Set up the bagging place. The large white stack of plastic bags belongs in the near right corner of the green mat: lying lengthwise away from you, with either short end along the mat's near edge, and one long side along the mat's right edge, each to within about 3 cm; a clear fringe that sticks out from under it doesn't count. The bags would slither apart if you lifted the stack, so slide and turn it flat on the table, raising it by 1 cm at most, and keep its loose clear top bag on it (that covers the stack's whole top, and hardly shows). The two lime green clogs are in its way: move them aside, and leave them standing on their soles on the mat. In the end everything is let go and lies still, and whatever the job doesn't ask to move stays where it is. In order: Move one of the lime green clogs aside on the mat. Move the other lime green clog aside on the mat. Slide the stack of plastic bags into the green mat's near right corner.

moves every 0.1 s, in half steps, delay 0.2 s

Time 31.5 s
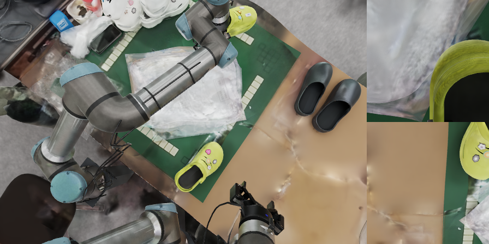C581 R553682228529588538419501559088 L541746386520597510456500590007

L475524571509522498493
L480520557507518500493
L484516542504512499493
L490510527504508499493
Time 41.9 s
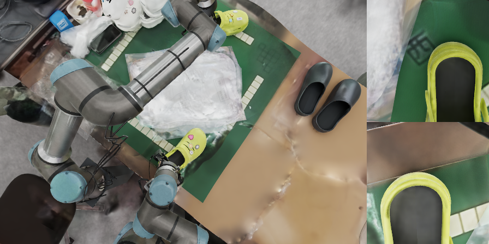C581 R486752250501597526438480576088 L530739398523596513471494595087

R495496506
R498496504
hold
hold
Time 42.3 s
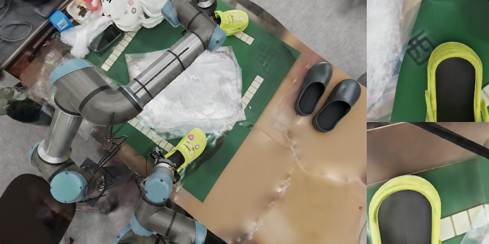C581 R484752251502597526439480576088 L530739398523596513471494595087

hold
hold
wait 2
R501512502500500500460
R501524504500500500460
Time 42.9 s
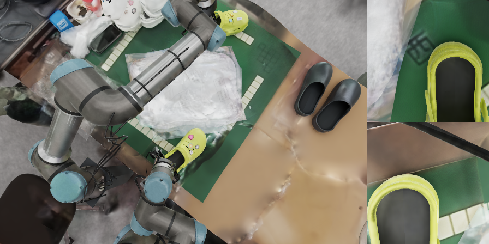C581 R483751252502596526439480576088 L530739398523596513471494595087

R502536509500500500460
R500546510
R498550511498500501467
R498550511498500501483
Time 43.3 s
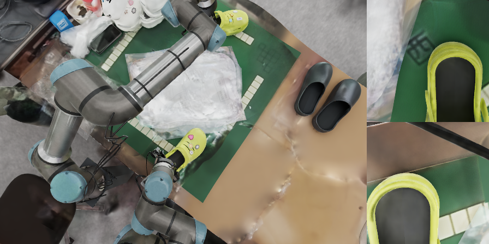C581 R484753252502596527439480576065 L530739398523596513471494595087

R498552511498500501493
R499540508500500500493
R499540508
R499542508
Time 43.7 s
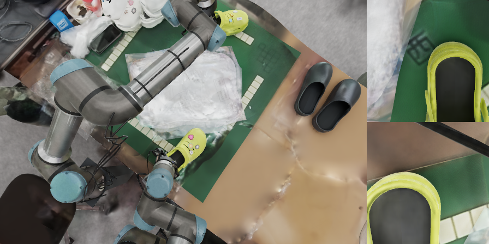C581 R484758254502596526439480576041 L530739398523596513471494595087

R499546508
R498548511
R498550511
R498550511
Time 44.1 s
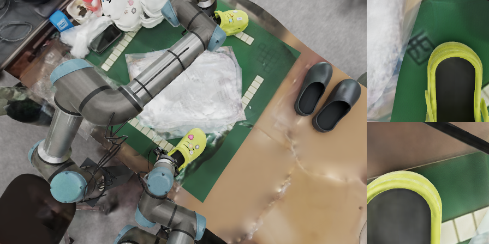C581 R484763255502596527439480576040 L530739398523596513471494595087

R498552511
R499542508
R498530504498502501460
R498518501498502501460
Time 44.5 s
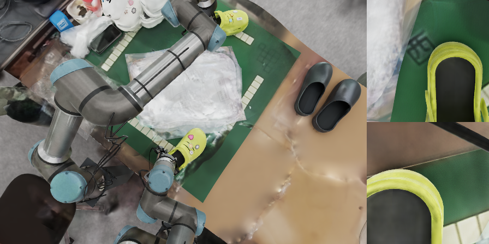C581 R484769257502596527439480576040 L530739398523596513471494595087

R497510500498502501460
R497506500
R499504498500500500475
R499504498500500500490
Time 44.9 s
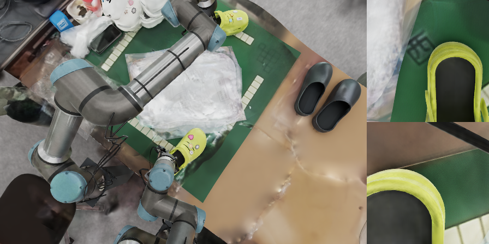C581 R484772258502596526439480577018 L530739398523596513471494595087

R499502498500500500492
R499502498500500500492
R499502498500500500492
hold
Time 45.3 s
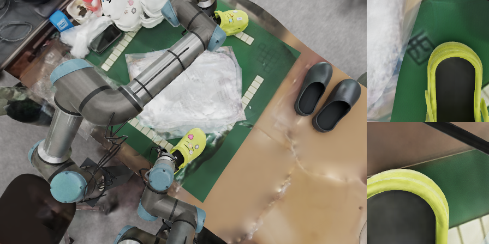C581 R484772258502596526439480577008 L530739398523596513471494595087

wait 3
R500452500
R500404500
R501356502
R502324503
R501356502
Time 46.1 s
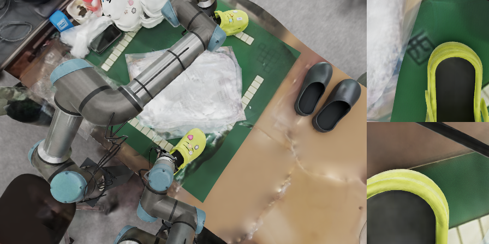C581 R484768257501597526439480577008 L530739398523596513471494595087

R501396502
R500438500
R501466502
R501480502
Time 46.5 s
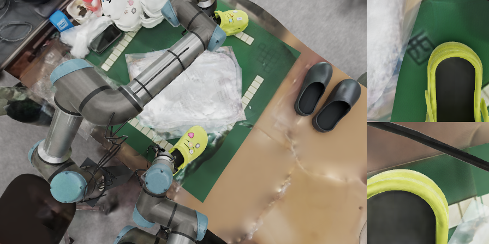C581 R484752257501597526439480577008 L530739398523596513471494595087

R502488503
R502492503
R501496502
hold
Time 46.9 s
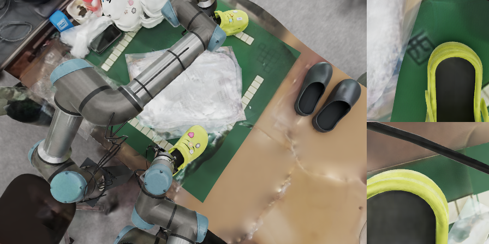C581 R484749257502597526439480577008 L530739398523596513471494595087

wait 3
R502500506
R512492519
R525478544498498501493
R545462574498496501493
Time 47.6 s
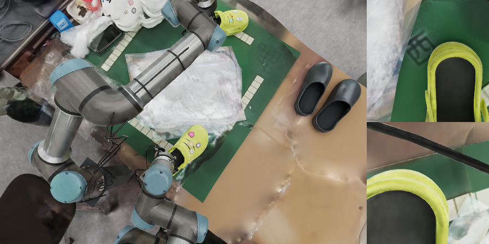C581 R484748258502596527439480577008 L530739398523596513471494595087

R566448606498494501493
R588438636498492501493
R610432662497492500493
R633430685497492500493
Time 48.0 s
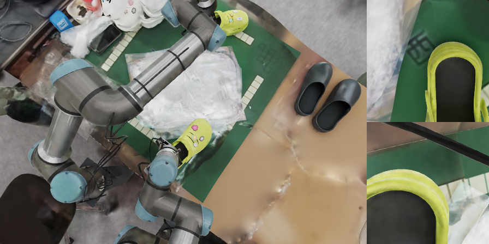C581 R489744265501596526438480576008 L530739398523596513471494595087

R654436704497490500493
R625454661500492500493
R639464671500492500493
R655474679500492500493
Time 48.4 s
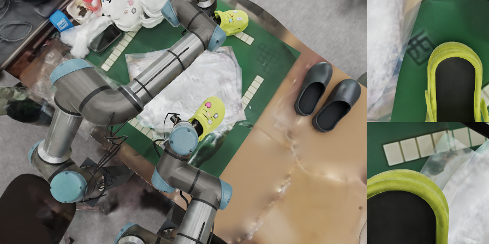C581 R501736283501597526436481574008 L530739398523596513471494595087

R683486696500490500493
R648492656498492501493
R665506659498492501493
R678522659498490501493
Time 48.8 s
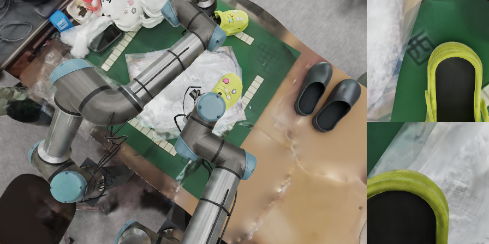C581 R521731308500597526433481572008 L530739398523596513471494595087

R700538665500490500493
R661536630500492500493
R667548625500492500493
R671560617500492500493
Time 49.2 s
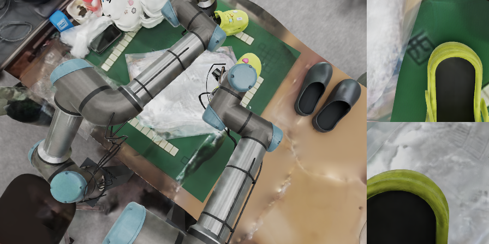C581 R539732325499597525431481569008 L530739398523596513471494595087

R680574615501492502493
R684584607501490502493
R675590595501492502493
R657590578500492500493
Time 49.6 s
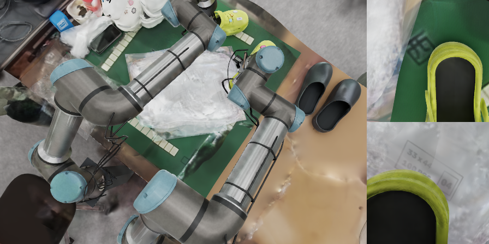C581 R563739342498597526428481567008 L530739398523596513471494595087

R634584560500494500493
R607572543
R576554528
R548536517
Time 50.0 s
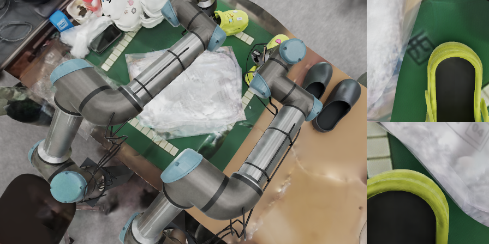C581 R581748351497596526426480564008 L530739398523596513471494595087

R527522510
R514514505
R507508502
R503506500
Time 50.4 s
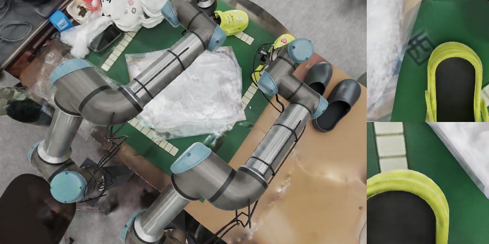C581 R590754355497596526425480563008 L530739398523596513471494595087

R500504500
hold
hold
hold
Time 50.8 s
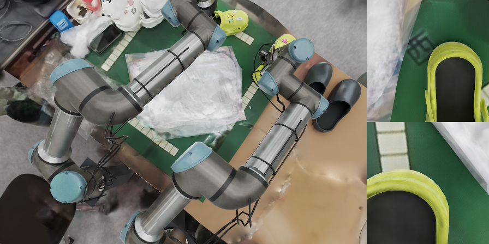C581 R590754355497596526425480563008 L530739398523596513471494595087

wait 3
R500512500
R500524500
R500536500
R500546500
R500550500
R500548500
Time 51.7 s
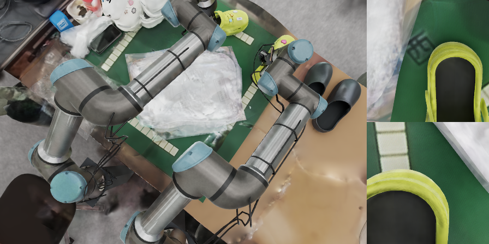C581 R590756355497596526425480563008 L530739398523596513471494595087

R500548500
R500548500
R500550500
R499552498
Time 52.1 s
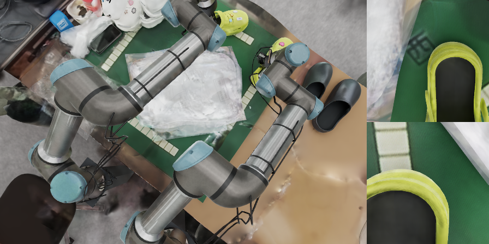C581 R590762355497596526425480563008 L530739398523596513471494595087

R499552498
R499550498
R500538500500498500533
R500526500500498500533
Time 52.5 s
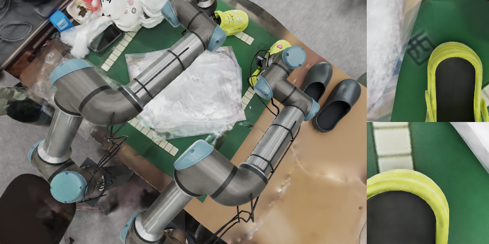C581 R590768355497596526425480563008 L530739398523596513471494595087

R500516500500498500533
R500508500500498500533
R499506498500500500520
R499504498500500500506
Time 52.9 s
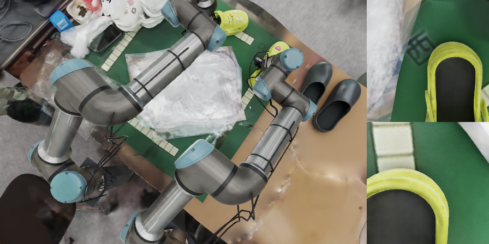C581 R590771355497596526425480563027 L530739398523596513471494595087

hold
hold
hold
hold
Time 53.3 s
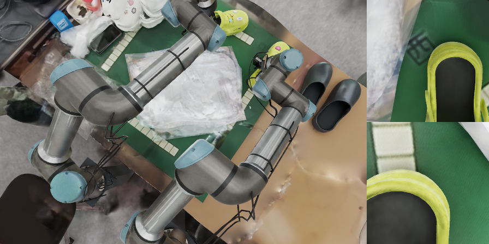C581 R590772355496596526425480563040 L530739398523596513471494595087

R501496502
R501496502
R501496502
R503452488
R505408476
R505364469500500500460
R506332468500500500460
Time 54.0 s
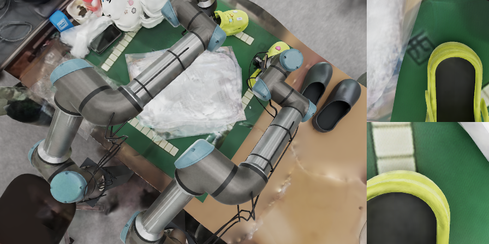C581 R590771355496597526425480563040 L530739398523596513471494595087

R505318469500500500460
R502356476
R502352476500500500475
R501394484500500500489
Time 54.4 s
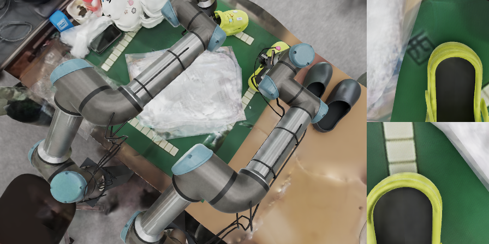C581 R591754351496597526425480563018 L530739398523596513471494595087

R502426489
R500454493
R500476497
R499486498
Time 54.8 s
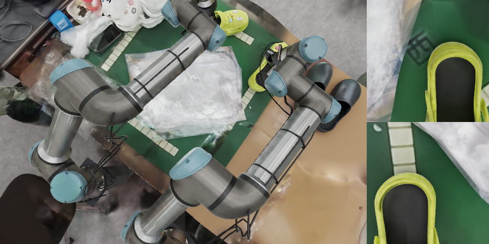C581 R591740349496597525425480563000 L530739398523596513471494595087

R500492500
R500494500
hold
hold
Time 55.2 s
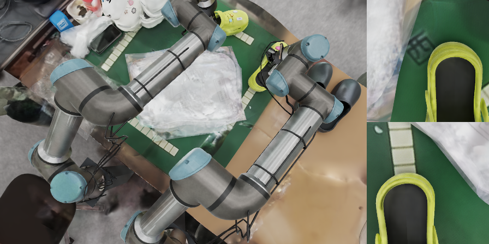C581 R591738349496597525425480563000 L530739398523596513471494595087

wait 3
R500504497500498500500
R498506491502494499500
R496512481504488499500
R492518466506480498500
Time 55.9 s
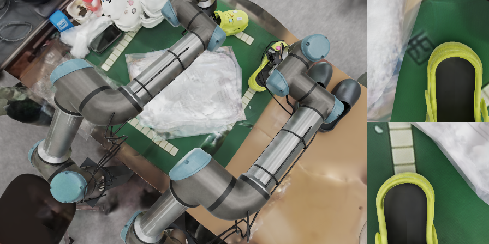C581 R591738348496597526425480563000 L530739398523596513471494595087

R486526451508474497500
R480532433510466497500
R471540417514460495500
R459546401515454494500
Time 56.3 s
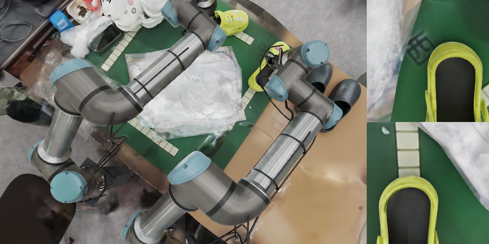C581 R591739345495596528420480557000 L530739398523596513471494595087

R445552386517448490500
R433558373519444488500
R418564362522442486500
R403566353524442485500
